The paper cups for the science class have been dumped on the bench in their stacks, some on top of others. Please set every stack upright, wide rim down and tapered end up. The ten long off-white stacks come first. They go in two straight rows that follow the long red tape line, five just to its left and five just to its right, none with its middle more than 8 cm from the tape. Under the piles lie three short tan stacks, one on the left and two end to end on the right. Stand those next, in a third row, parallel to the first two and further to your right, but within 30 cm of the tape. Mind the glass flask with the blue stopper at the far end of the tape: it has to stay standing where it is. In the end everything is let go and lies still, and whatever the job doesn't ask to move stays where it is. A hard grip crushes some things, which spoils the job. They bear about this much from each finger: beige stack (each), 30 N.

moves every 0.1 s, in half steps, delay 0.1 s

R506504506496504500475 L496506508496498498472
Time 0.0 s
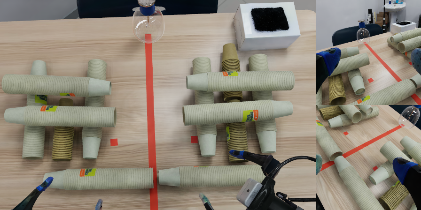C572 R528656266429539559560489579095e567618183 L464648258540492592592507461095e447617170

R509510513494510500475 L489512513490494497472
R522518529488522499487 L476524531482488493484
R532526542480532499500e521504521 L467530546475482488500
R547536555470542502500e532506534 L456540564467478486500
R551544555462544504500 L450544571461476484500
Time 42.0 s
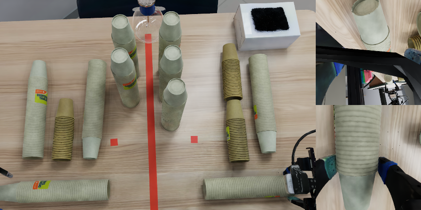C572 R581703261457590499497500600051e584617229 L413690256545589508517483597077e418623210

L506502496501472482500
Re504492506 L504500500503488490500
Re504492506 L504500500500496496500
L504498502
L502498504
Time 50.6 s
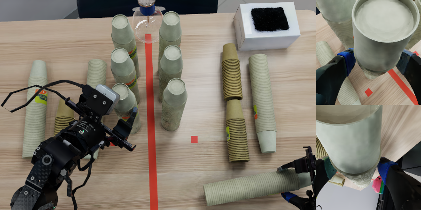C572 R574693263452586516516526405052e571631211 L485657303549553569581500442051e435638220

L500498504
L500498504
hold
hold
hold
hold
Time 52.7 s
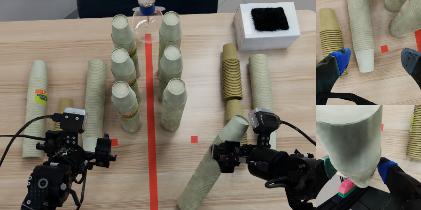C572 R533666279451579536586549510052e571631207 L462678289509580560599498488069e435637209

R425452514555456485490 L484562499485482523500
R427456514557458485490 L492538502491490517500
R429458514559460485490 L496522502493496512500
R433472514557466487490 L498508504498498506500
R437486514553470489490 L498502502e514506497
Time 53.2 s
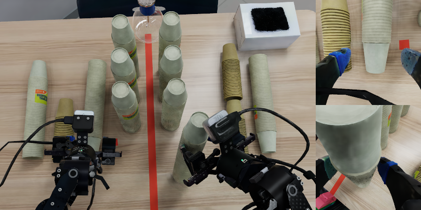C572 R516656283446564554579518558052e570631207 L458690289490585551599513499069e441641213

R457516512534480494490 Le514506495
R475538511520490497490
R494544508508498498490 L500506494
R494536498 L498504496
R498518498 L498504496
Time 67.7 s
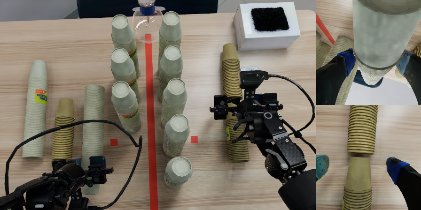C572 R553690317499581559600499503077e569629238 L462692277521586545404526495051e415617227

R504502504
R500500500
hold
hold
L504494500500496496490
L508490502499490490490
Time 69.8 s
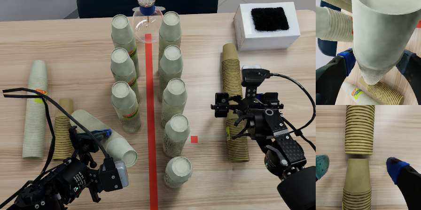C572 R553691318499582557600500501077e569629239 L479660282547560565525562425051e416620212

L522476495471462446490
L522476499473462444490
L524476499475462444490
L524482503477462445490
L524486507479462445490
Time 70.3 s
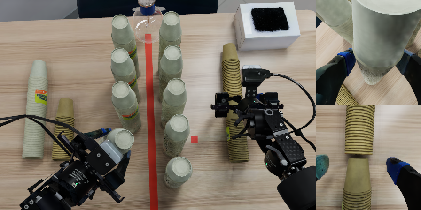C572 R553691318499582557600500501077e569629239 L483655282550553569570522432051e420625207

L519510513490472461490
L513534517499482480490
L506542508498492492490
L506532498
L502516498
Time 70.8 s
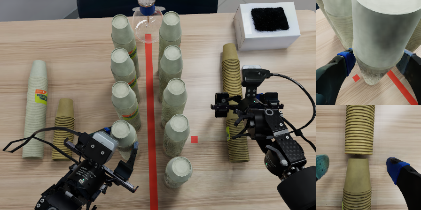C572 R553691318499582557600500501077e569629239 L485659285548546575583501445051e427631204

L504506498
L504502498
L504502498
L504502498
L504502498
hold
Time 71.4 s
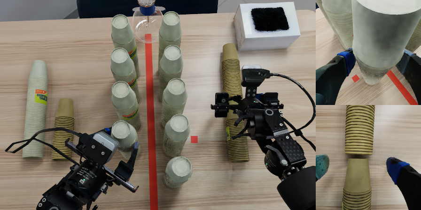C572 R553691318499582557600500501077e569629239 L486659285549545575584501445051e427631204

hold
hold
hold
L500500498500500500527
L500500498500500500527
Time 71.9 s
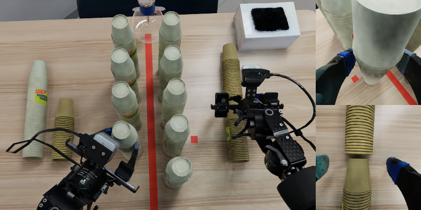C572 R553691318499582557600500501077e569629239 L486659285549545575584501445055e427631204

L500500498500500500519
hold
L491494487
L482486473
L457478449500502502491
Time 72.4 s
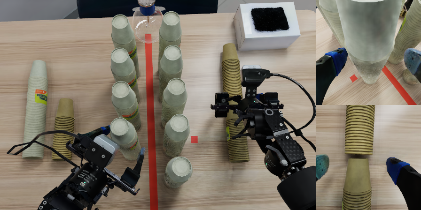C572 R553691318499582557600500501077e569629239 L486659283550544575583500445077e426629203

L436476430498504504491
L408520461483502519494
L392564496468500530500
L380578537462490534500
L382572559460482530500
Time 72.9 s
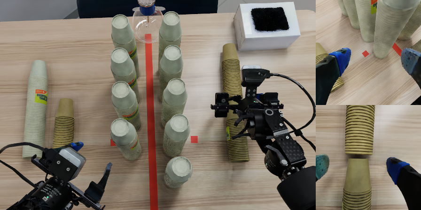C572 R553691318499582557600500501077e569629239 L467663276544559568583501445069e416615200

L385560573459472524500
L389552580457466517500
L395544578455460511500
L397538578455454507500
L414528569462454504500
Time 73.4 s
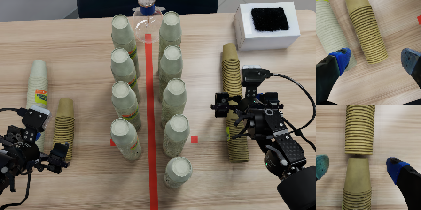C572 R553691318499582557600500501077e569629239 L437683287514591539595499469069e418622215

L428518564468456504500
L445510551478464505500
L457504542484468505500
L472500528490478503500
L485498521494486502500
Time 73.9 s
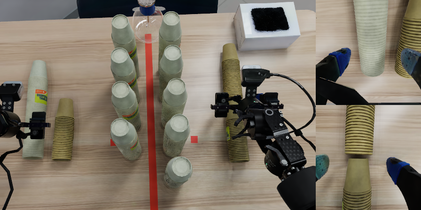C572 R553691318499582557600500501077e569629239 L420689296500599516600499502069e425626234

L495496516500494500500
L499494510
L500496506
L498496504
L500496504
L498494504
L498496504
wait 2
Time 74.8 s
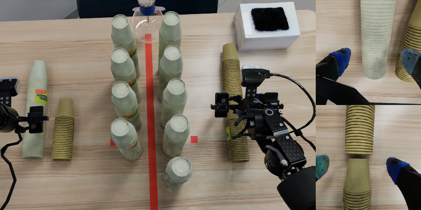C572 R553691318499582557600500501077e569629239 L419689298500599514600500506069e426625238

hold
hold
L502518504
L504534508500502502500
L507552510
L511562513
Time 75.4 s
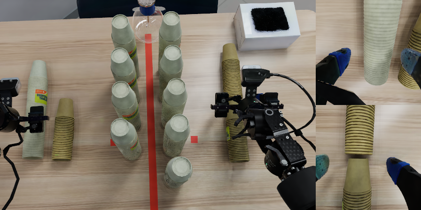C572 R553691318499582557600500501077e569629239 L418693299498599515600501507069e428626240

L509550511
L512534509
L509514511500502498471
L508504504500502498471
L504500504500502500483
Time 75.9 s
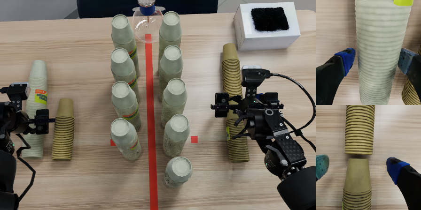C572 R553691318499582557600500501077e569629239 L419703300499599514600500506054e435625248

L500502502500502500490
L502500504500502500490
L502500502500500500490
L502488502
L500476500
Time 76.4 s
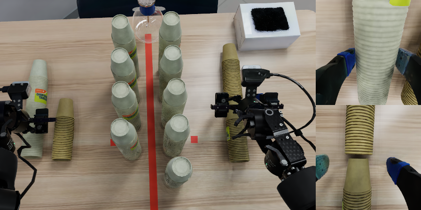C572 R553691318499582557600500501077e569629239 L419702300499599514600500505051e435625248

L502462498504504498490
L495454488504504498490
L495466484504504498490
L493478486504504498490
L495492488
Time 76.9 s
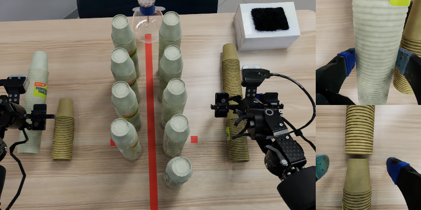C572 R553691318499582557600500501077e569629239 L422693301502598518600498501051e429626241

L494500492
L496504494
L498502496
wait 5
L504498494502506498490
L511494491504512494490
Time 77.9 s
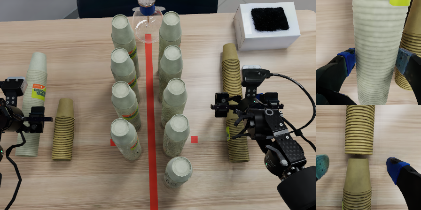C572 R553691318499582557600500501077e569629239 L421692300503598518600497500051e427626238

L523486477511528489490
L532478464517540485490
L543470444525550483490
L550468429529554482490
L563470422531550478490
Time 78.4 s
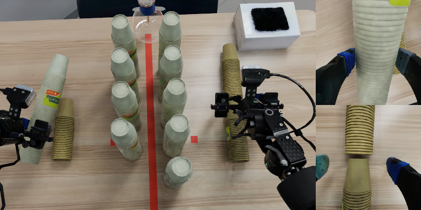C572 R553691318499582557600500501077e569629239 L431686294524592531593487466051e421625226

L569474418533542476490
L570482428534528470490
L566494436528516468490
L563498446528506464490
L569494452531500458490e506498460
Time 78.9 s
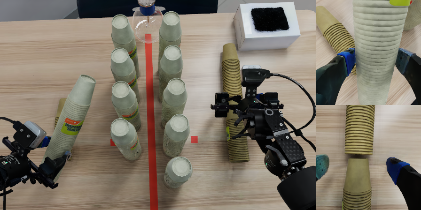C572 R553691318499582557600500501077e569629239 L448678281555568549577483438051e416619207

L571494452533492456490e514506463
L567494450535490458490
L569490450541486458490
L573488448545482459490
L591492447548484471490
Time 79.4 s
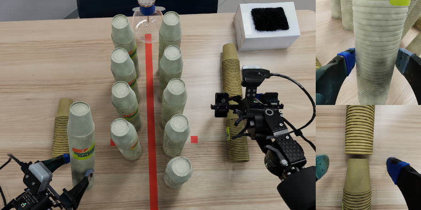C572 R553691318499582557600500501077e569629239 L464672272567522571574481435051e422624198

L603494452555486483490
L604510472547494493490
L594530496534498498490
L563536520522496497490
L540542528512496495490
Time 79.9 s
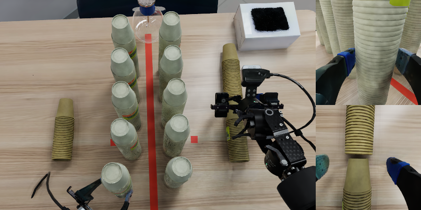C572 R553691318499582557600500501077e569629239 L484677263563490577578499437051e440636196

L521534521506498496490
L513524515
L510508509
L510502505
L508502502
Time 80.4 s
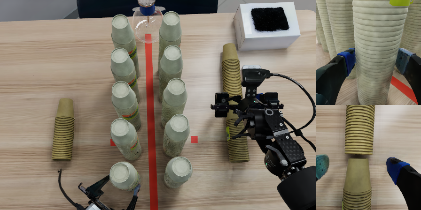C572 R553691318499582557600500501077e569629239 L486683266561486578579500439051e448642205

L506502500
L506502500
L508502500
L506502500
hold
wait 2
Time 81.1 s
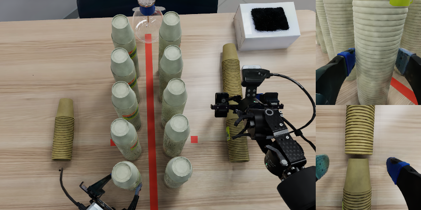C572 R553691318499582557600500501077e568629239 L487683267561485578579500438051e448642205

R499512510 L500500500500500500528
R497524518500502500500 L500500500500500500528
R498542528 L500498500500500500519
R498554534
R502546526 L489492487
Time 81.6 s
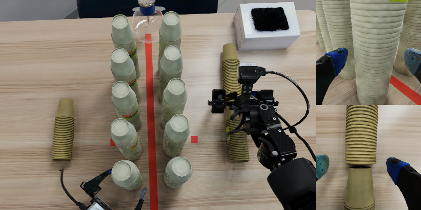C572 R552696322499582557600502500077e564630243 L487684266562487578578500438077e448642204

R505532516 L477488475
R506514508500502498461 L453488447498498502500
R504506502498502498461 L434484430496498504500
R502502500500500498475 L413496455486490525500
R500500500500498498492 L399510488477484547500
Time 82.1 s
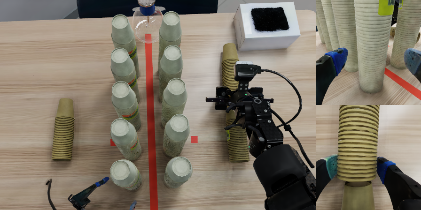C572 R552702325500582557600501499046e557630249 L480681258561489579579502439077e442638198

R500502500500498498494 L404516524469478550500
R502502500500498498494 L419522541463476546500
R500492500498500500494 L435516550464472536500
R500482498498502500504 L443514551462470528500
R500470502502498500500 L447510547459468522500
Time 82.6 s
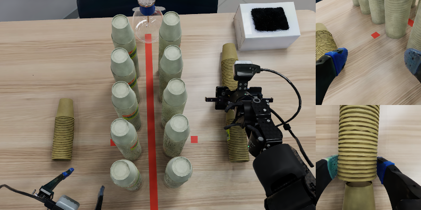C572 R552701325500583556600501500045e557630249 L459687267538534586587518454077e431628190

R508462504506496496500 L451506545459468518500
R512464503512492493500 L455500541457468510500
R512464507519488491500 L455496541458466506500
R512476503517490491500 L457490542458462498500e510528535
R512484501512492493500 L462490536456460491500e513534547
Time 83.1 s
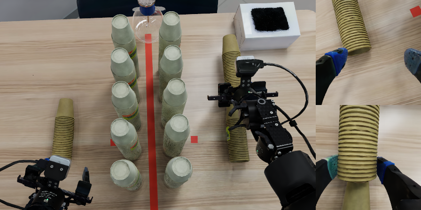C572 R553693327499578563600496506045e563630245 L446691275507572569596514475077e430629193

R506492500504496496500 L470488530461464486500
R506496500 L476486529469468486500
L481486523481476491500
L491488517488486491500
L497494510494494494500
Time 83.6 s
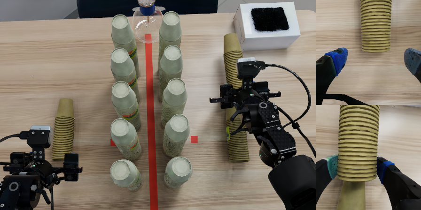C572 R553692326500576565600494508045e564630244 L439690279498590544600502499077e431634203

R504498502 L498496508
hold
hold
hold
hold
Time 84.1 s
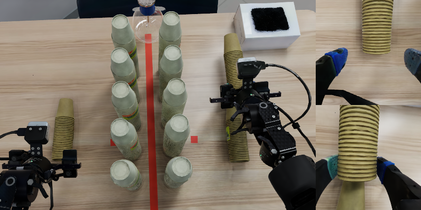C572 R554692326500576565600494508045e565629243 L438690280499590543600501501077e431634205

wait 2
R504492496506496500500
R508486494512492501500
R526476473518486505500
R535470450521482509500
R555480413514486509500
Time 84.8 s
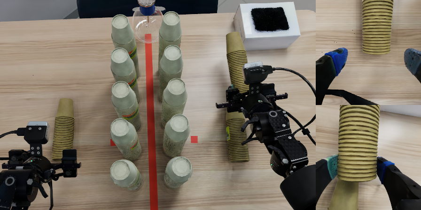C572 R557688323493569572599494515045e571628238 L438690280499590543600500501077e431634205

R553496387504490508500
R550508373494492506500
R546510372488492503500
R548512373482492499500
R546514372480492497500e531434456
